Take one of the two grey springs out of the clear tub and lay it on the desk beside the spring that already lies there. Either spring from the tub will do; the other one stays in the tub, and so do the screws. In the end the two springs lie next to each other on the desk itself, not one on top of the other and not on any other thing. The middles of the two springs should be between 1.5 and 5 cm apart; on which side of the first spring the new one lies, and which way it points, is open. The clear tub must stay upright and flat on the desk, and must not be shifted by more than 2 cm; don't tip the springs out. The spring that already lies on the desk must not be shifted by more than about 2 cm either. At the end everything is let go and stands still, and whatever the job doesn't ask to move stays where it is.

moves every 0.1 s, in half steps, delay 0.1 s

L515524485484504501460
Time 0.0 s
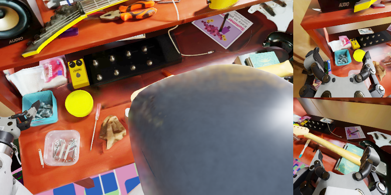C567 R597683356438528574577501564121e606703248 L403678323498526597600500502121e449705215

L528548471467506504460
L520530480479504504460
L520526482479506502460
L525540474467506504460e438480461
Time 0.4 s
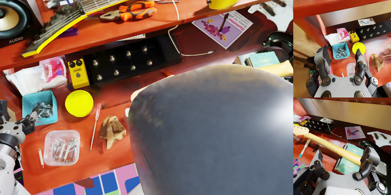C567 R597683356438528574577501564121e606703248 L407684319500541591600501500070e445704211

L528542473462508505460e421470458
L528546471460510506470
L526542472460510506484
L527536475462510505495e415454485
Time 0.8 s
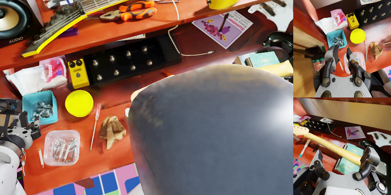C567 R597683356438528574577501564121e606703248 L412694313503565576600502494019e432698206

L525536476464508505500e384424469
L522544472460510506500
L522548470458510506500
L520544471460510506500e404398514
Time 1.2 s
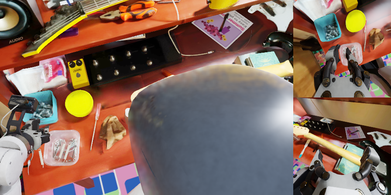C567 R597683356438528574577501564121e606703248 L418702308506583555599501488017e413685204

L518542473464508507500e422406521
L512536480470506506500
L511530484477506504500
L506518491487504502500
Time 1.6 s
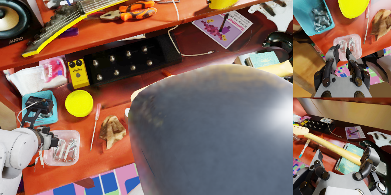C567 R597683356438528574577501564121e606703248 L422710303505594534598501482017e399670208

L504514493489502502500e481468513
L504514491489502502500e481466515
L502514492491502502500
L503512495492500500500
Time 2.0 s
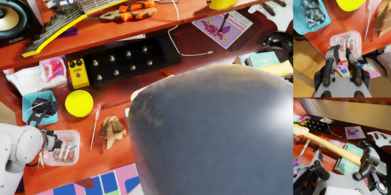C567 R597683356438528574577501564121e606703248 L423713301505597526598500480017e396664211

L505512495492500500500e491482515
L505512495494502501500e487476514
L501510494493502503500
L500506498
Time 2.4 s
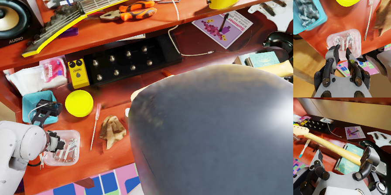C567 R597683356438528574577501564121e606703248 L424716299505598521598500479017e395662213

hold
Le496490501
Le496490501
hold
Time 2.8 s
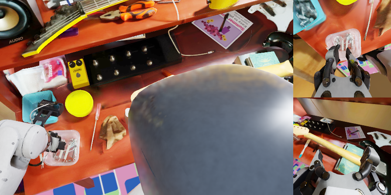C567 R597683356438528574577501564121e606703248 L425716299505598520598500479017e394661214

hold
hold
L498520498
L498538498
L499534494
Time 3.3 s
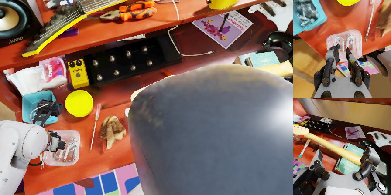C567 R597683356438528574577501564121e606703248 L424718300504598521598500480017e394661214

L503528496e491480502
L502528498e489476504
L497526495
L498520500
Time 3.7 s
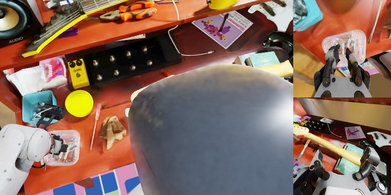C567 R597683356438528574577501564121e606703248 L424724299504598520598500479017e394659214

L500518500
L502518498e495488503
L503516496e495484505
L496514497
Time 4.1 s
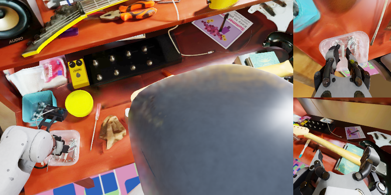C567 R597683356438528574577501564121e606703248 L425728299505598520598500479017e393659214

L498514500
L500510500
L502506498
L502502498
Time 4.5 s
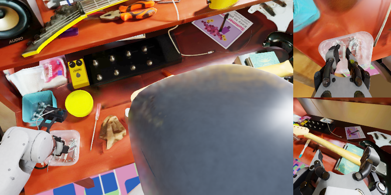C567 R597683356438528574577501564121e606703248 L424730299504598520598500480017e393658214

hold
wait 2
L502502498500502500484
L502502498500502500484
L500500498500500500494
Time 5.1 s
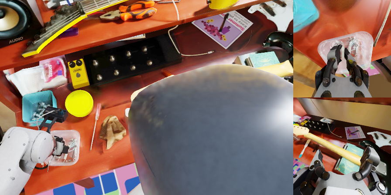C567 R597683356438528574577501564121e606703248 L424730299504598520598500479007e393658214

L500500500500500500495
L500500500500500500495
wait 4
L506476499
L513450496500498500495
L485430495502488500495
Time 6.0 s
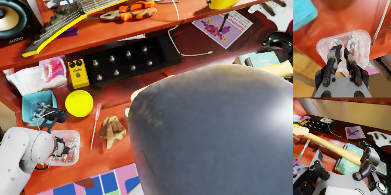C567 R597683356438528574577501564121e606703248 L425727298505598519598499480007e393657214

L455424489502478500495
L434448485500474500495
L428474484502476500495
L428490482500478502495e496444469
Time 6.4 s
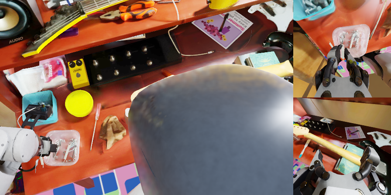C567 R597683356438528574577501564121e606703248 L415716295503598521600498496007e391647209

L432508483500478502495
L436526485500478500495
L456524485498486500495
L469530490498490500495
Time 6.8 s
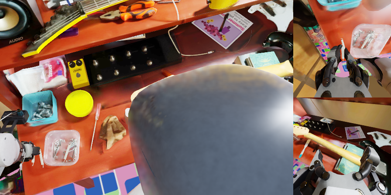C567 R597683356438528574577501564121e606703248 L405718293500598521600498509007e390640204

L476536495500490500495
L485530493498492500495
L493524495
L494524499500496500495
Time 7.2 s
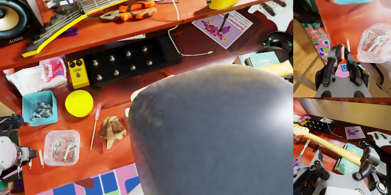C567 R597683356438528574577501564121e606703248 L401724291499598520599498514007e391641204

L494524499
L498520500
L498518500
L500516500
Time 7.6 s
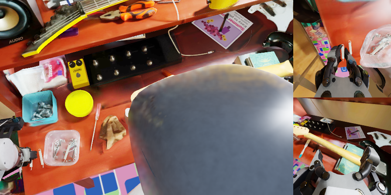C567 R597683356438528574577501564121e606703248 L400729291499598520599498516007e391643205

L500512500
L500512502
L498514502
L500512500
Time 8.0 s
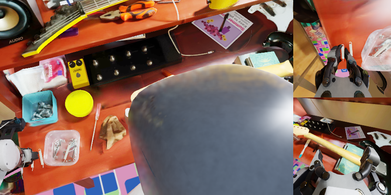C567 R597683356438528574577501564121e606703248 L400731291499598520599498516007e391644205

L500506500
hold
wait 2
L500500502502500500514
L500500502502500500510
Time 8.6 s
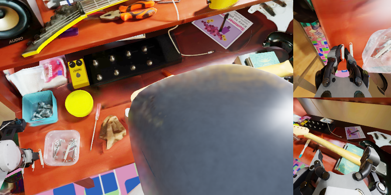C567 R597683356438528574577501564121e606703248 L400732291499598520599498516008e391644205

L500500498500500500507
hold
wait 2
L500480498
L500462500
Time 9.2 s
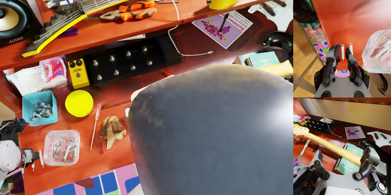C567 R597683356438528574577501564121e606703248 L400732291499598520599498516015e391643205

L499432506
L499414506
L498412508
L496418507
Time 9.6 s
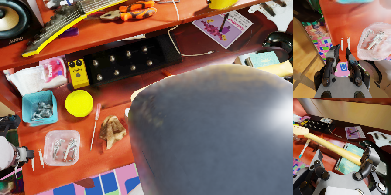C567 R597683356438528574577501564121e606703248 L400719290499598519599498516015e391638203

L498452508
L498482508
L502496502
L502496502
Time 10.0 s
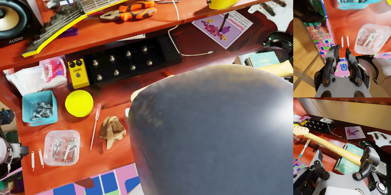C567 R597683356438528574577501564121e606703248 L400711291499598520599498516015e391635202

L500496502
hold
hold
hold
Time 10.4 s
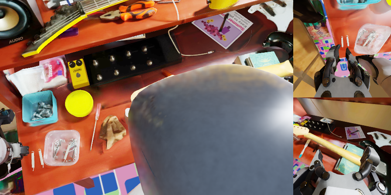C567 R597683356438528574577501564121e606703248 L400711291499598520599498516015e391635202

hold
hold
hold
hold
